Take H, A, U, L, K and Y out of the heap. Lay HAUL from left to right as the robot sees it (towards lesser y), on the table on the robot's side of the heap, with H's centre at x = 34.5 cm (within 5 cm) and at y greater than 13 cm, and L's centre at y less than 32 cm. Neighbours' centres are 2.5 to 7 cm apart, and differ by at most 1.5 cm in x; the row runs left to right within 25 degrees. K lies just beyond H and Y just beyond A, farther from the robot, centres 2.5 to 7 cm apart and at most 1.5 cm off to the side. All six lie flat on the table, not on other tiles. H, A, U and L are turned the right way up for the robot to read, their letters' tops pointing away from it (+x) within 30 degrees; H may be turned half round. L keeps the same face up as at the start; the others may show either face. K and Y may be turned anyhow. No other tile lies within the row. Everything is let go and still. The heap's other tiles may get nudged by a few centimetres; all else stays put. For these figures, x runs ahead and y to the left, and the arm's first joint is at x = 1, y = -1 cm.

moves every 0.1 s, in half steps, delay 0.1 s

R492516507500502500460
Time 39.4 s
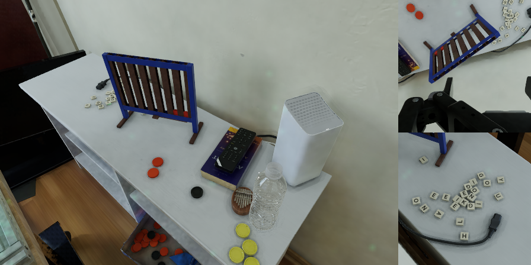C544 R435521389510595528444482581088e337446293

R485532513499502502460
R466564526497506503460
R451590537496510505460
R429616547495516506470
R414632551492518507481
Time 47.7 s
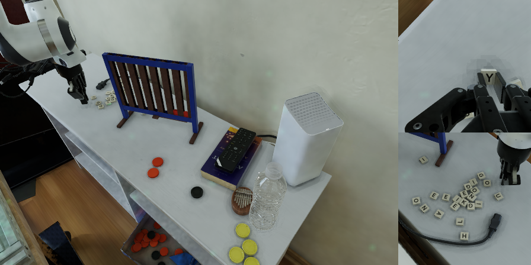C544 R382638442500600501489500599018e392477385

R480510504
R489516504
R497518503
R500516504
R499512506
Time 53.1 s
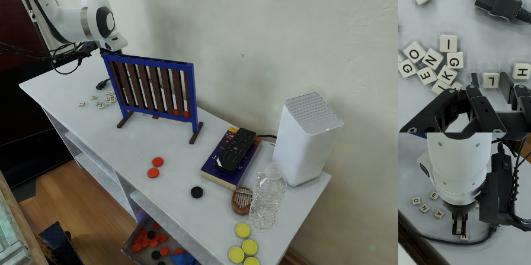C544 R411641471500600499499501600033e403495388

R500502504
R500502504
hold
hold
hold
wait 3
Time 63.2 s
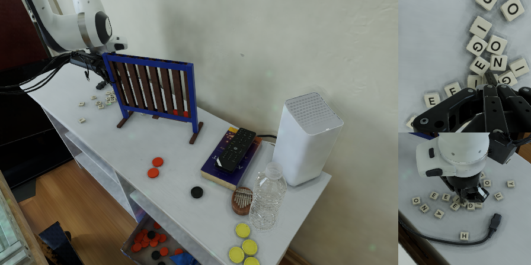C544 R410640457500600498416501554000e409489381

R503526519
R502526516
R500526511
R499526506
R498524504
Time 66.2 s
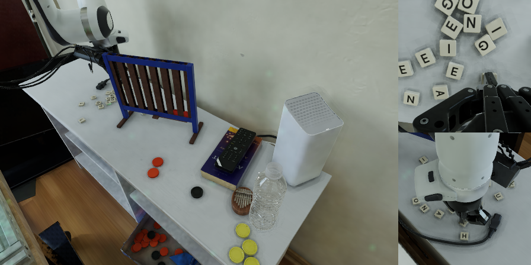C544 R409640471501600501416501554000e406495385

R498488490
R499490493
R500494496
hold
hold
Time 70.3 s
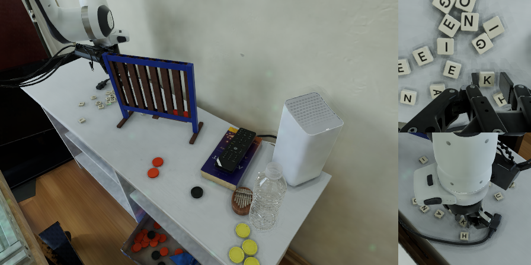C544 R409640472500600499416500554032e407496386

R502506501
R502504501
hold
hold
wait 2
R502500501501500498468
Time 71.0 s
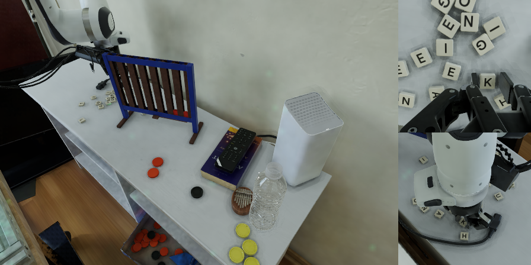C544 R409641472500600499416500554032e407497386

R502500501503500499468
R501498503503500499470
R501498503502500501481
R501478503502500501483
R499458502502500501483
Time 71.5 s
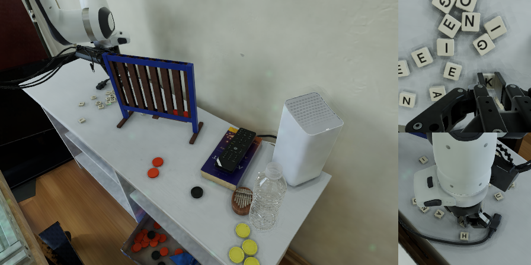C544 R409641472500600499416501554018e406496386

R484446491502500501483
R467436481
R433438454
R405444433
R378456415
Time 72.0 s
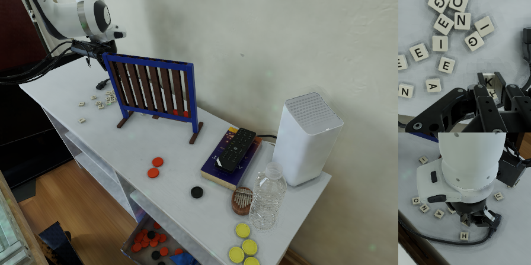C544 R405636472500600501415500553018e405492385

R362466401
R363480399
R372492399e428432500
R399504413e431452506
R420514425
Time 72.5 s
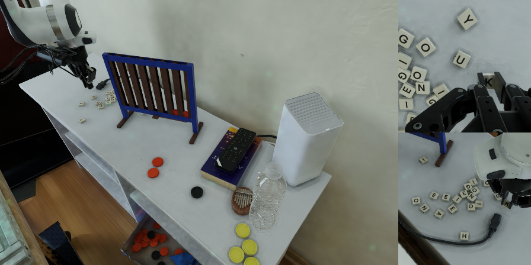C544 R380635459498600500415498553018e397483386

R446514445
R466514458
R484510473
R493510481
R498510486
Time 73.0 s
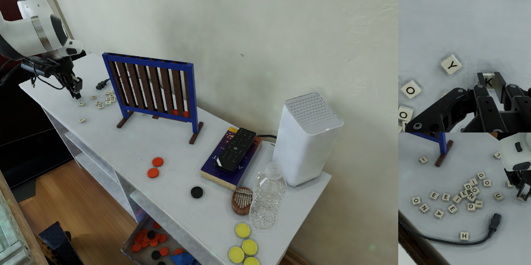C544 R371640452500600499415500553018e389482389

R494512489
R492508490
R491506491
R490502493
R492500494
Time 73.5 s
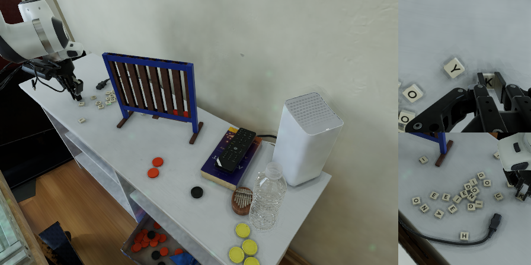C544 R371641451500600499415500553018e389483389

R492500494
R492500494
R492500494
R494500493
R496500494
R498500495
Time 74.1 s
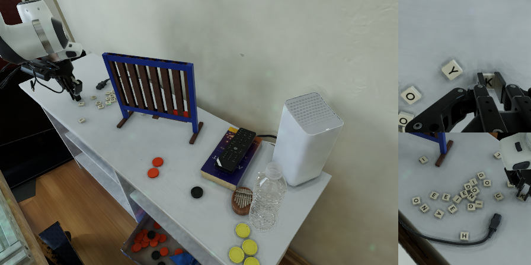C544 R371641451500600500416500554018e389483389

R498500495
R500500496
R500496496498500499514
R500494496498500499514
R500476496498500499514
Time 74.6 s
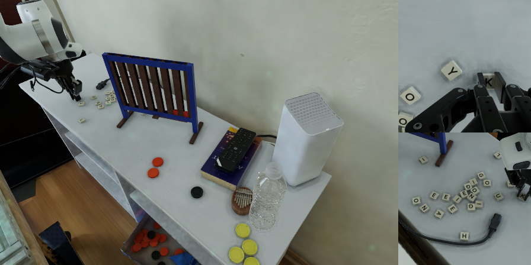C544 R370642451500600500416500554025e389482389

R501458498498500499506
R517444512500494500500
R531432523498488499500
R566436543498474499500
R594444560496464498500
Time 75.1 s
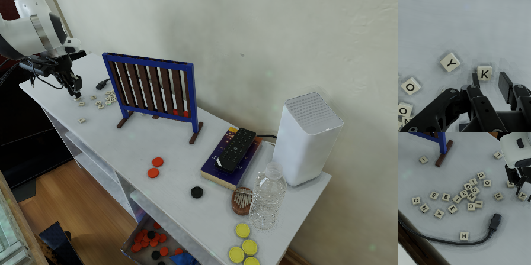C544 R371637453500600501414499551031e390481388

R620460584496454500500
R632474601496448500500
R629490608497448503500
R617506610496448505500
R595534597495456506500
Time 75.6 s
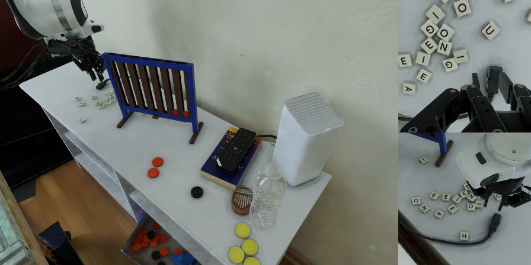C544 R394629467504600501403503523031e400483384

R577554587496462509500
R551560567496474509500
R535560553496482509500e513592525
R519542537496490509500e505564518
R512522527497494507500
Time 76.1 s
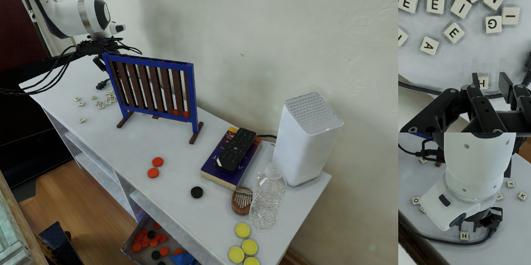C544 R407637478503600501400503503031e406496386

R507506519496496505500
R507496514
R505494509
R506494507
R504498506
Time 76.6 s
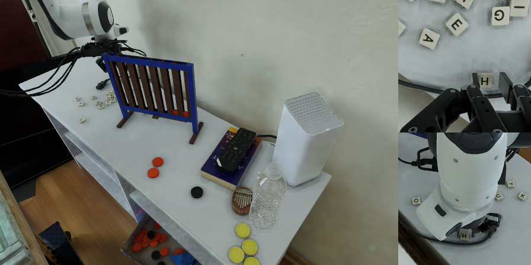C544 R408639480501600501400501502031e406500387

R502500505
R499504502
R497504501
hold
hold
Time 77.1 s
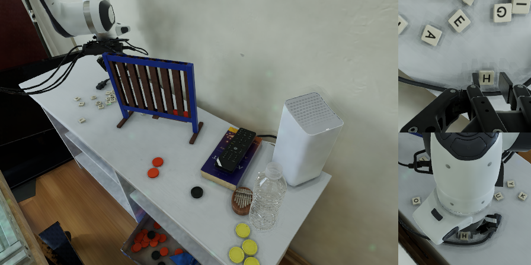C544 R408639481500600499400500501031e406501388

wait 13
R503502499
R503506499
R503508499
R503512499
R501514498
R501516498
R501516498
R500514500
R502514501
R502512501
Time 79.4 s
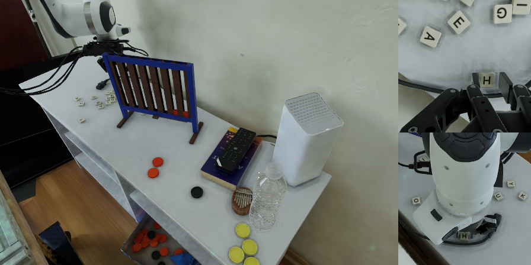C544 R408640480500600499400500501031e406502388

R504510502
R503508503
R504504506
R504502506
R504502506
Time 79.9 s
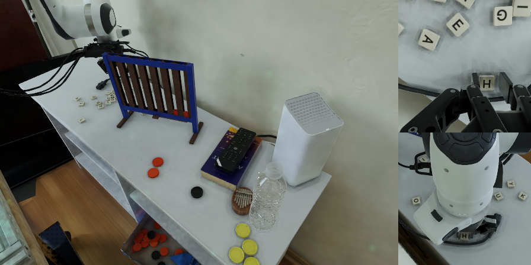C544 R408641480499600499400500502031e406503388

R502500505
hold
hold
hold
hold
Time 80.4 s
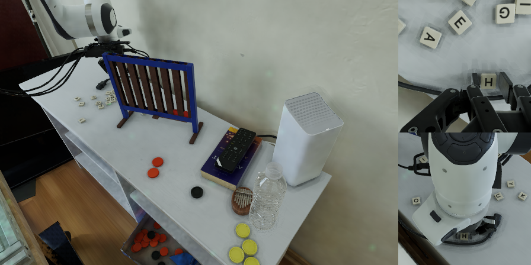C544 R408641481500600499400500501031e406503388

hold
hold
hold
hold
hold
R501500498500502500469
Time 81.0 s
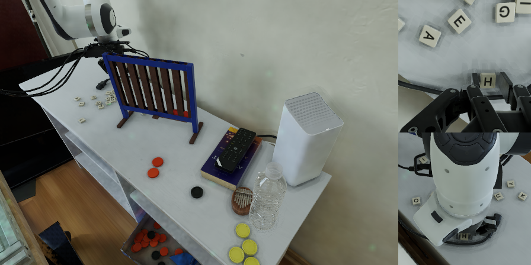C544 R408641481500600500400500501031e406503388

R501500498500502500469
R500498500500502500471
R500498500500500500482
R498456499500500500483
R498414499500500500483
R484416486500508500490
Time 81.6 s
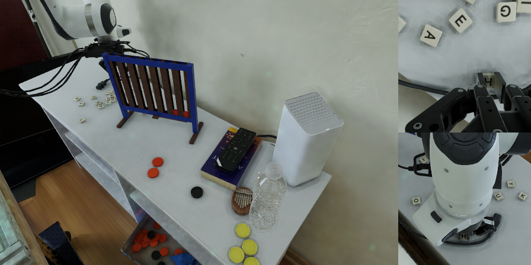C544 R409639482501600501400501501018e406501388

R468430464497514501490
R435456425495528502490
R409476400494540504490
R383484380496550505490
R374482367496558500490
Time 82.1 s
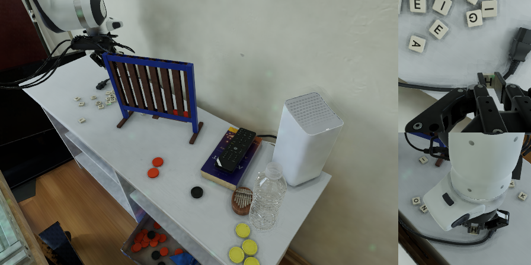C544 R400633478500600501401500515018e403493387

R371478357496562498490e417386485
R372472355495564496490
R381476359495562496490
R387480366496560498490
R407494384496552498490
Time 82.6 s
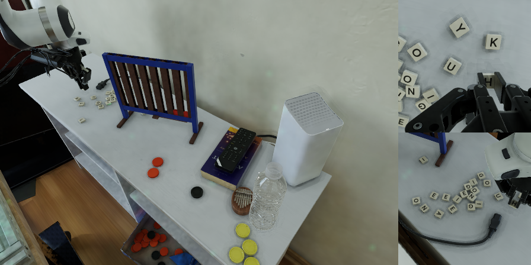C544 R375635458499600501414499551018e391481387

R425508398498544499490
R448514424498532499490
R466516443498524499490
R483512464498516499490
R494512475498510499490
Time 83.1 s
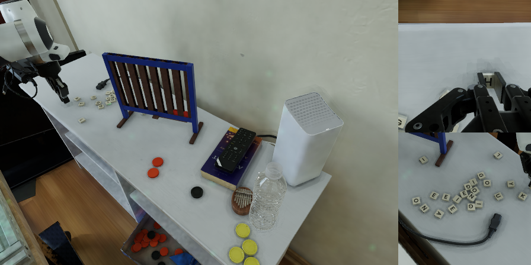C544 R362639444500600501428500570018e378478390

R497512481
R497514483
R494510484
R492508488
R492504490
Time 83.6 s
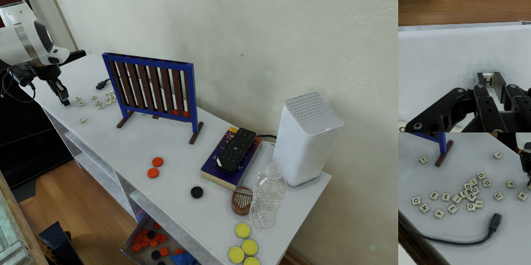C544 R363641443501600501430500571018e377478390

R492504490
R492502490
R492502490
R493502490
R495502491
R497500492
R499500493
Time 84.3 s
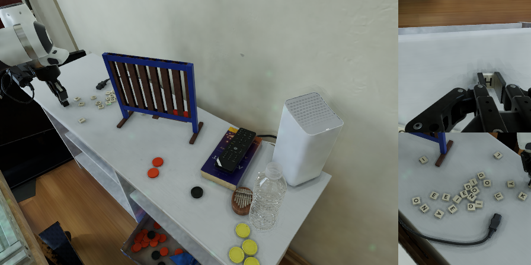C544 R362641443501600500430500571018e376478390

R499500493
R499500493
R499500493
R499496493497500501514
R499490493497500501513
R499476493497500501513
R499458497499500502505
R516444507500496500500
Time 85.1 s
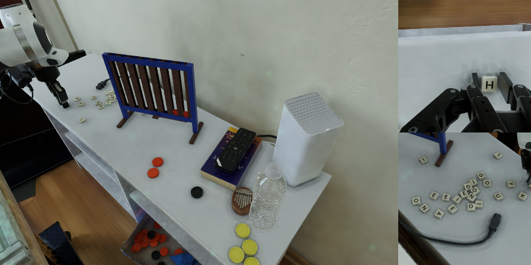C544 R362641442500600500430500571031e377478390

R535432514
R574434525498488499500
R602442532498484499500
R630456543498480499500
R647468553498478499500
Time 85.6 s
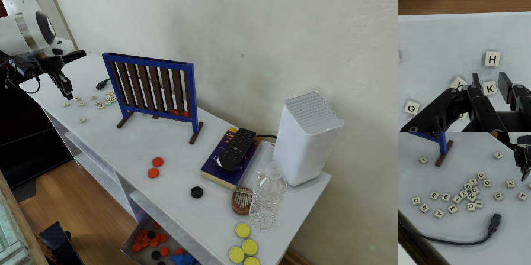C544 R372633446500600501426500568030e385474385

R652480562498476499500
R650488567497476501500
R645496572497476501500
R644502575498476504500
R637508577498476504500
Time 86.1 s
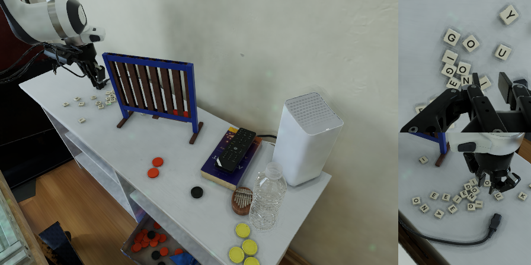C544 R398630454502600500419501559030e397476381

R631510574498476504500e560568503
R613528566498480504500e550576511
R595546558498482504500
R569554546498488504500
R552556536498490504500
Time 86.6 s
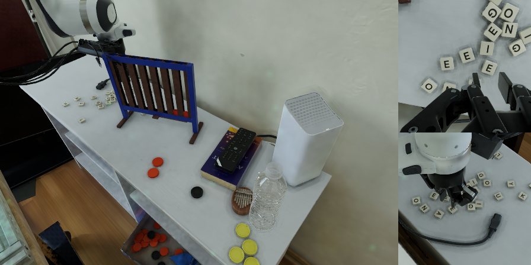C544 R420633463502600500413501549030e406485381

R536538527498494504500
R526520520
R521506516
R518496513
R517494510
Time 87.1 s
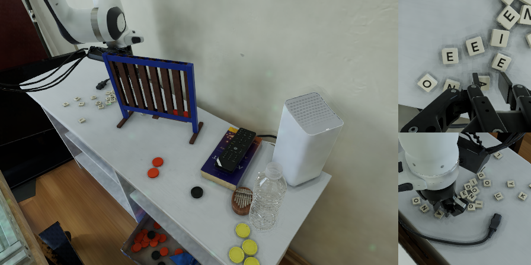C544 R423639466500600500412500547030e409493383

R516494509
R512496508
R506498505
R504502502
hold
